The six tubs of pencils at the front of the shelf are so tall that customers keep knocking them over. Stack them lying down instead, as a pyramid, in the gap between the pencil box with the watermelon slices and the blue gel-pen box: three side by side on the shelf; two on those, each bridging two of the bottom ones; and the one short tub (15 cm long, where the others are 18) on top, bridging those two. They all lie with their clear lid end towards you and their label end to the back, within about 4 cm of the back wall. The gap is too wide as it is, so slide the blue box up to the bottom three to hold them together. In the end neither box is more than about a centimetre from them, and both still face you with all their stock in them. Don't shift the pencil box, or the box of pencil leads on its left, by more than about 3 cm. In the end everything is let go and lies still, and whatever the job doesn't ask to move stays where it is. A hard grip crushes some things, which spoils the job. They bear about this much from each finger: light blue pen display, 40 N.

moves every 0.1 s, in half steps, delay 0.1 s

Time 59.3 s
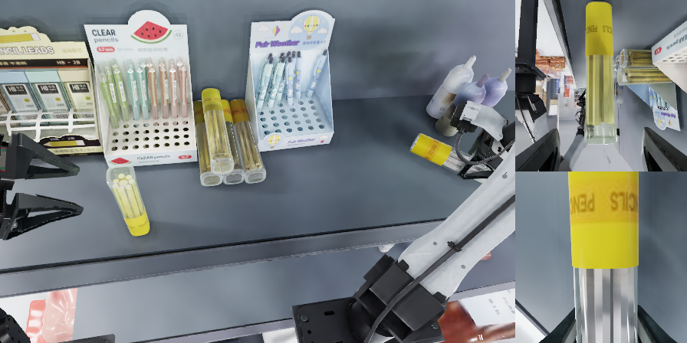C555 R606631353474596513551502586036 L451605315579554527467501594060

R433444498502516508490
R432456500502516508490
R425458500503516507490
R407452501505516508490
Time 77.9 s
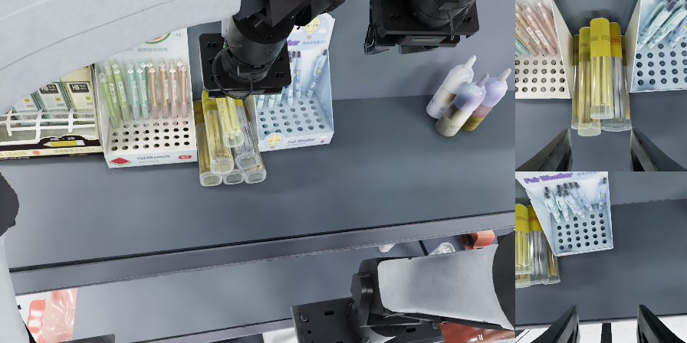C555 R546571352494589545599501512043 L501590350488587548598502520043

L500506500
L500506500
L500506500
L500506500
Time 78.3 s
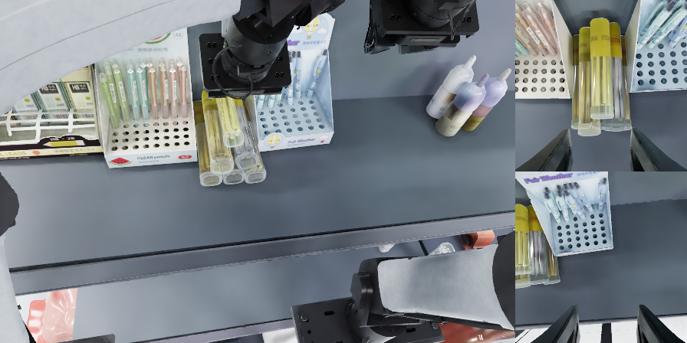C555 R546571352494589545599501512043 L501590350488587548598502520043

L500506500
L500506500
L500506500
L500506500
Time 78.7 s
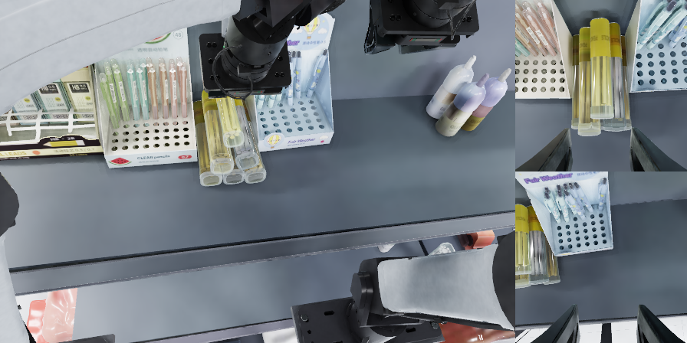C555 R546571352494589545599501512043 L501590350488587548598502520043

L500506500
L500504500
L500504500
L500504500
L500504500
done
